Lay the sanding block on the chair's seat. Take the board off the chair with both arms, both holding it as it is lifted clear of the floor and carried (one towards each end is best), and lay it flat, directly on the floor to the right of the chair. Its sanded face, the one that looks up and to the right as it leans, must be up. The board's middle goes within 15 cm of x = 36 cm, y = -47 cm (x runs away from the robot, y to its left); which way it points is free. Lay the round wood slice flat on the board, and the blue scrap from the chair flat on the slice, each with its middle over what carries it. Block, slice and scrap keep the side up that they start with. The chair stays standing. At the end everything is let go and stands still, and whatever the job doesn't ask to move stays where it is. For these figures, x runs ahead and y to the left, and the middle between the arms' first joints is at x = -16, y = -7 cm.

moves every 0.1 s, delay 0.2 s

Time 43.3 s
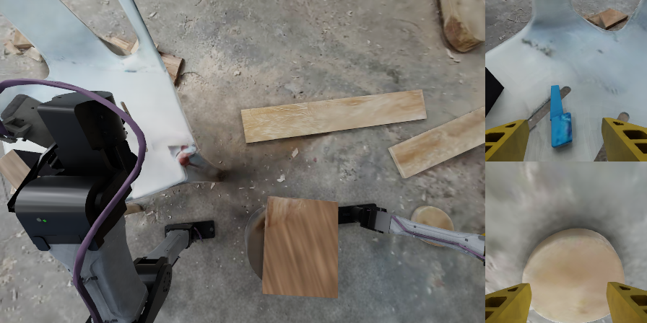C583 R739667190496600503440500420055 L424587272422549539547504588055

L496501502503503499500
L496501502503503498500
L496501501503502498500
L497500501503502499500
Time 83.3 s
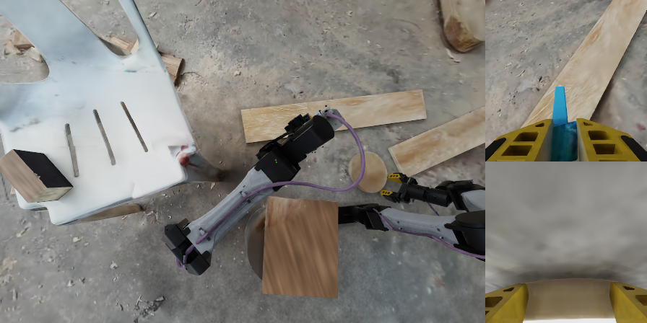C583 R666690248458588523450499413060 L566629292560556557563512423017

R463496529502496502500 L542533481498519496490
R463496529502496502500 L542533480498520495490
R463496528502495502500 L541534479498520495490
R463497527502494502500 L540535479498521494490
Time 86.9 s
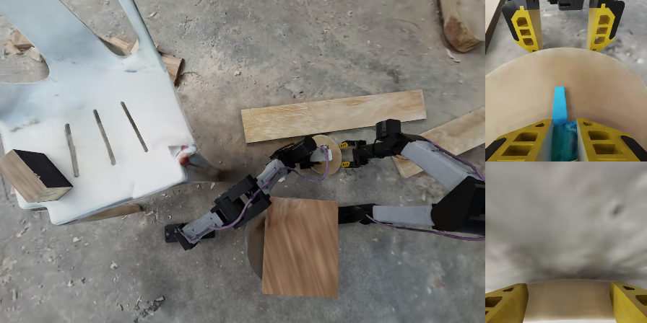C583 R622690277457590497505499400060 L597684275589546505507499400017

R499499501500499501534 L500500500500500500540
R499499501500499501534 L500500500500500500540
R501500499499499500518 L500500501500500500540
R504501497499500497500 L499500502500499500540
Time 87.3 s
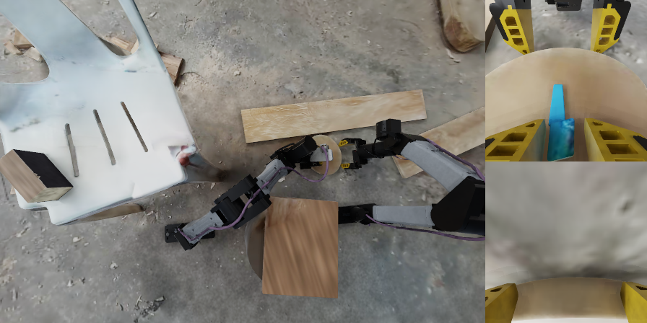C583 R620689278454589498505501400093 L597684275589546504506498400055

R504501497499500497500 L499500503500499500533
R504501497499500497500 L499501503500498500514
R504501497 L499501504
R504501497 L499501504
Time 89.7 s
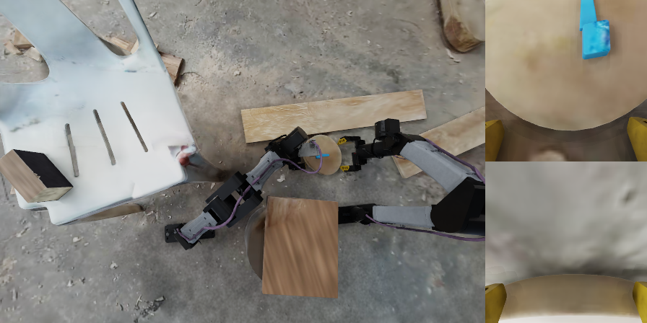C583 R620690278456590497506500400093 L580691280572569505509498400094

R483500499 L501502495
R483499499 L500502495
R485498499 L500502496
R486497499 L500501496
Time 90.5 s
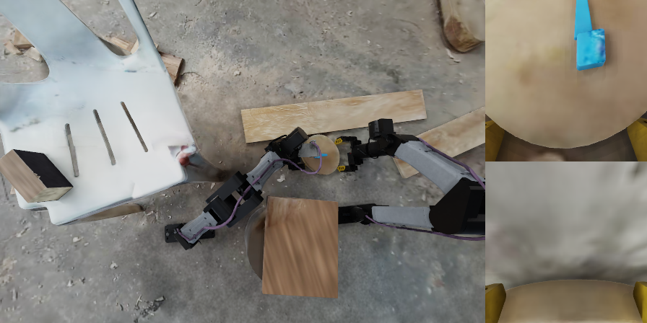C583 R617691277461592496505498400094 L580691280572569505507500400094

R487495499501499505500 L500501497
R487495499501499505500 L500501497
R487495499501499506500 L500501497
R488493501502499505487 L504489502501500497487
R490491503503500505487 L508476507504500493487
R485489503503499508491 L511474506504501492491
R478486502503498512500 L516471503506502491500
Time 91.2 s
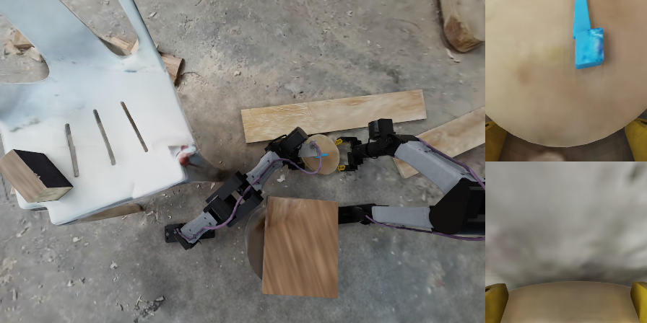C583 R618691278463593497504498400083 L580691280572569504507499400084

R475485503503498514500 L522463501507503488500
R473483504504497515500 L527454499508505485500
R471477506505497516500 L533438497510506482500
R470470507506497518500 L538421495512508479500
R469464508506497518500 L538412495512508478500
R469458508506497518500 L538404494513508478500
R469455508506497518500 L537400495513508478500
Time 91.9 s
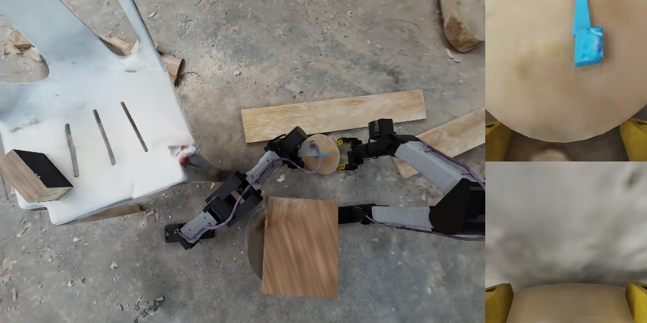C583 R618690277463593497504498400083 L580691280572569504507498400083

R469455508506497518500 L537396496514509477500
R470460509506498518500 L538398496515509477500
R471463509506498518500 L538402497515509477500
R471469509506498517500 L538407497515509477500
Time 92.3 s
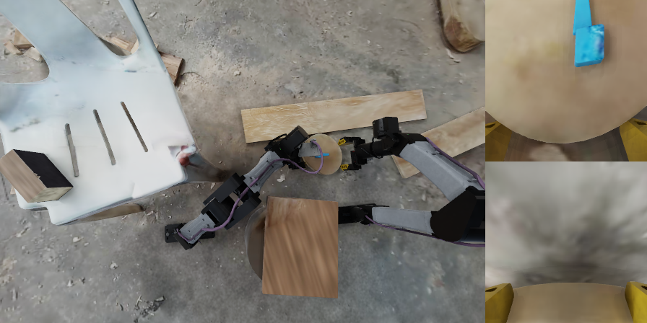C583 R618684277462593497505498400082 L579687279572570504508497400083

R471471509506498517500 L539409497515509477500
R471473510506498517500 L539410498515509477500
R471474510507498517500 L539410498516509477500
R472474511507498517500 L539410499516509477500
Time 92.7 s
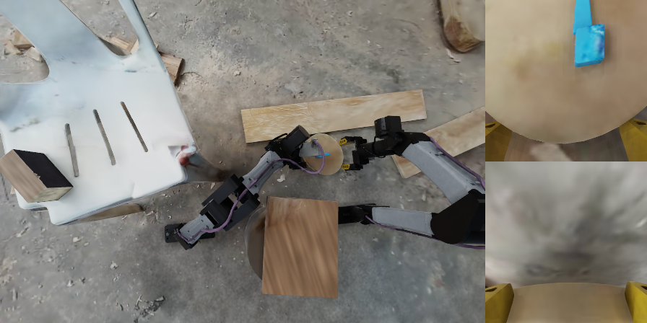C583 R618683277462592496505497400082 L579686279571570503508496400083

R472474511507498517500 L539410499516509476500
R472474511507498517500 L540410499516509476500
R472474511507498517500 L540410499516509476500
R469474517506496518500 L539414504517508477500
R466475523504494519500 L539417509518507478500
R464477532503492519500 L539423517517505479500
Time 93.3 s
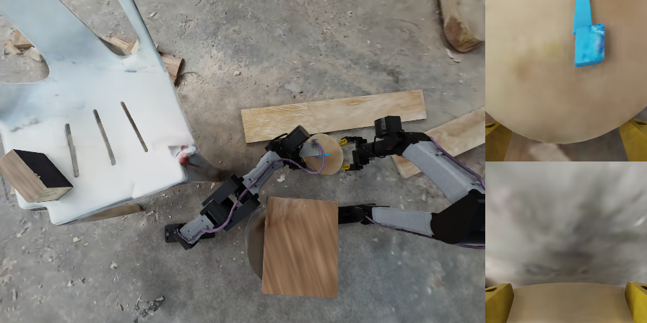C583 R618683277462592495505497400082 L579686279571570503508496400083

R463483537502490519500 L538429525517503479500
R462483542502490519500 L539431531517502479500
R461482545503489519500 L540434533517501479500
R459480545502488519500 L540433534517500479500
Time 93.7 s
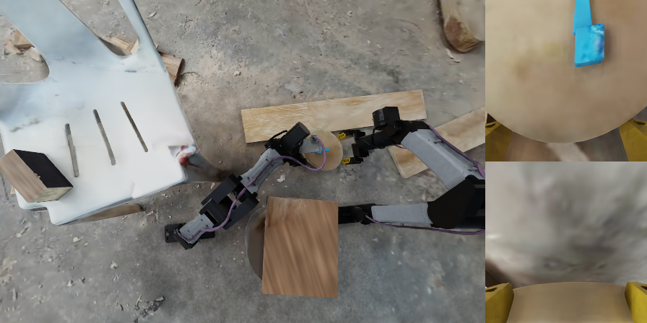C583 R616683286461592490513495401082 L578684285570571509516497401082

R457479543501488519500 L540430535517499479500
R456478540500488519500 L541429535517499479500
R455478537499488518500 L541428534517500479500
R454480531498488518500 L542429532517500479500
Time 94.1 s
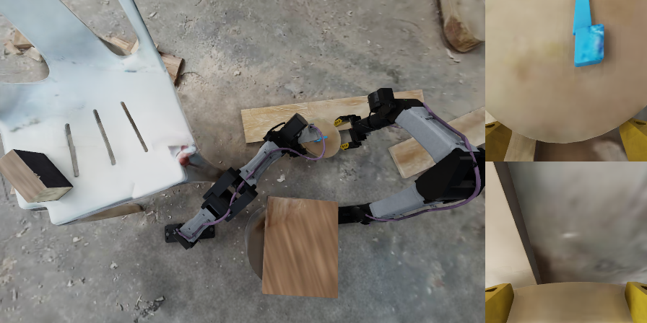C583 R615683302462591487524496403082 L576685296568571518527498404082

R453482526497489518500 L542429529518501479500
R453483519496490517500 L543430525518502480500
R453483513495491517500 L543429522518503480500
R455486503495494517500 L544432515518505480500
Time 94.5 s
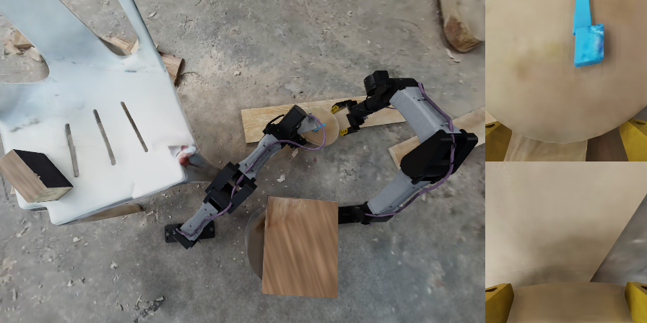C583 R613683315462591484534497406082 L575685306566571525536499407082

R456490493495496516500 L545436508518507480500
R457494488495497516500 L546439504518509480500
R457497488495497516500 L546441505519509479500
R462500489495497514500 L541454501515508482500
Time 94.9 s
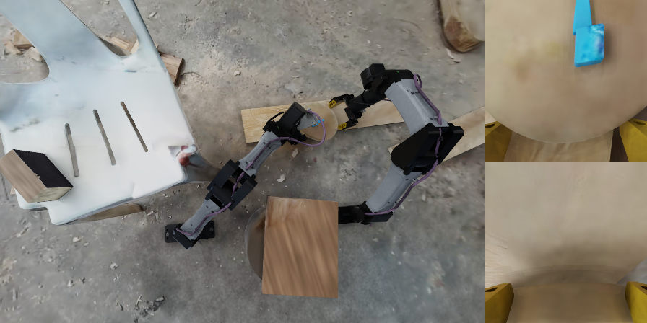C583 R612684319462591483537498407082 L575687309565571527539499408082

R467503490496497511500 L535470497511508486500
R475503493497498508500 L528479496508506489500
R484501495499498505500 L520487495505504492500
R493500498500499501500 L510494496503502496500
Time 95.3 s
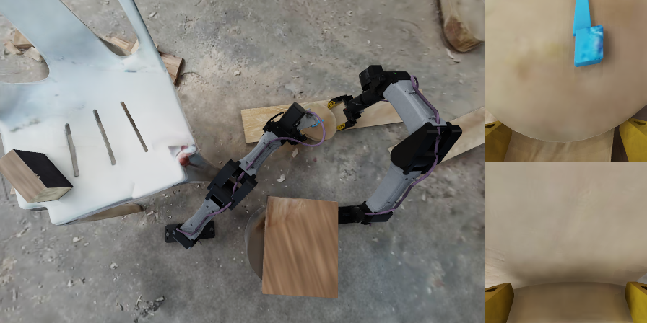C583 R613687319463591483537498407082 L575687309565571527540499408082

R503501501501499498500 L500501498501500499500
R509498504 L494498495
R514496506 L489497492
R522484507500502499500 L485482485
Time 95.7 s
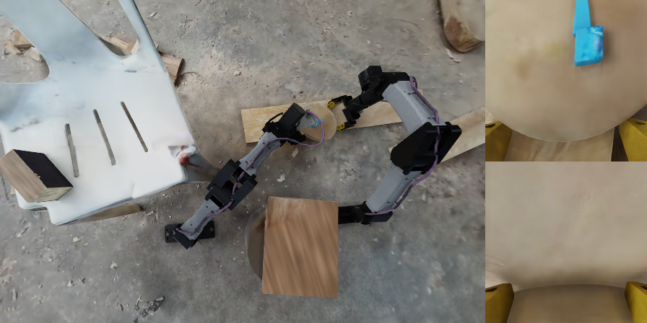C583 R613687319463591483537498407082 L575687309566569528540499408082

R527474504499503499500 L482465479
R541461492498515501500 L490445465499497501500
R550452480497526503500 L501427455502495498500
R551446472498532505500 L511413453506493496500
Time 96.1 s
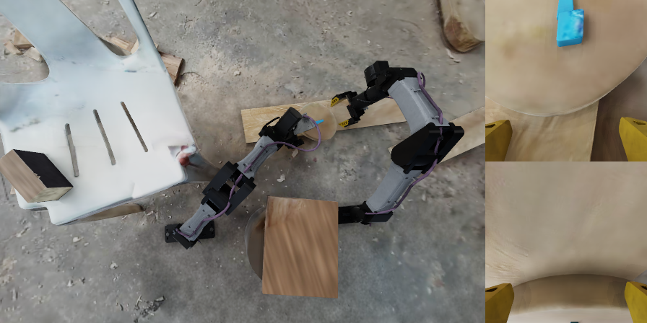C583 R618682322462592487534500406082 L571686301566571524539496408082

R548436474501535505500 L515405458509492494500
R535444482503529505500 L508417474509490494500
R525457485501524505500 L499435486507489496500
R513476490499515504500 L492460499505490499500
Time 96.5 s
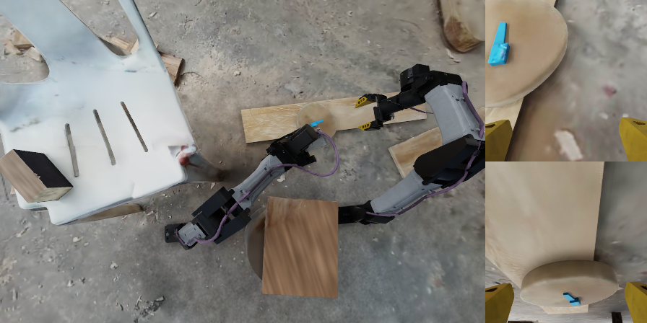C583 R635667315456590500500500400082 L579665280569568525538495408082

R504487492498508503500 L489474509505491500500
R501490494499504502500 L489479513505493500500
R501490495 L490477514506494499500
R501490495 L491475514507495498500
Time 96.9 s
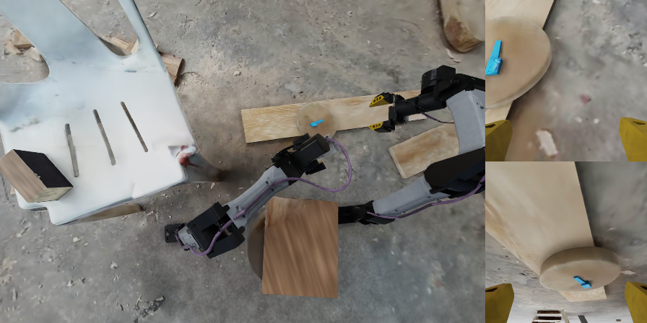C583 R638664314454589504489499401082 L579661277567569527542494410082

R501490495 L492474514507495498500
R501490495 L494475511507496497500
R501492497 L496479510506498497500
R501495498 L497487507504499498500
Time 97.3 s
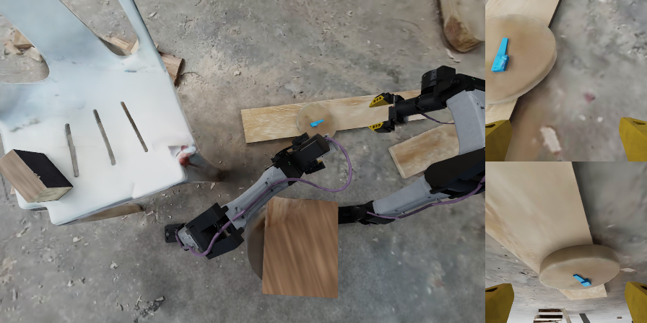C583 R637662313453588505488499401082 L578658278566568531545497411082

R502499499 L500497504
R502501500 L501502501
R501501500 L502502500
R501501501 L502502500
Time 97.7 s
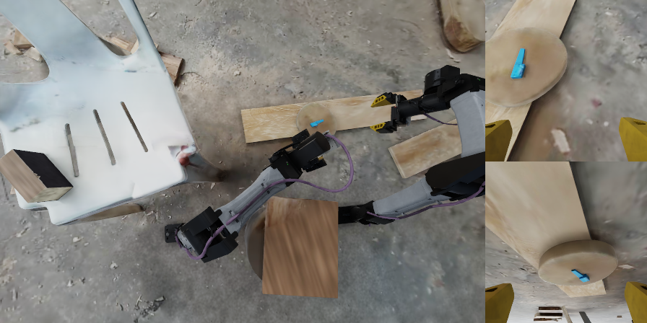C583 R637661312453588505488499401082 L577654280567566534547499412082

L502503499
L501503499
L501503499
L501504499
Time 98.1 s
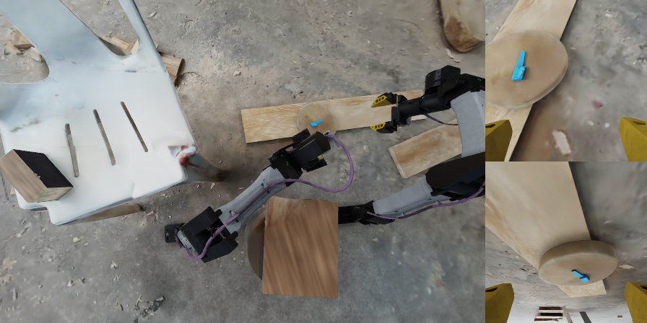C583 R638661312453588505488499401082 L577654280567565535546500411082

L501503499
L501503499
L501503499
L501504499
L501503499
L501503499
L501503499
L500503500
L500503500
L500503500
L500503500
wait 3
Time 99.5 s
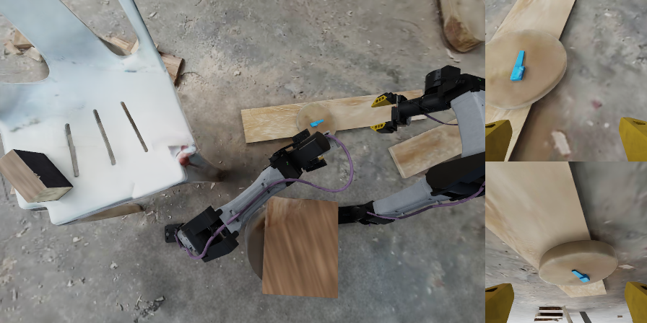C583 R638661312453588505488499401082 L577654280567566534546499411082

hold
hold
hold
hold
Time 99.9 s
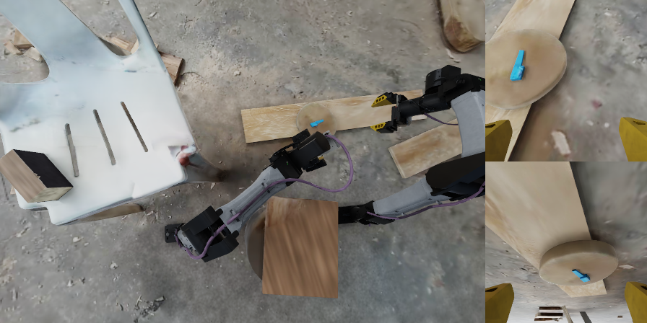C583 R638661312453588505488499401082 L577655280567566534546499411082

done
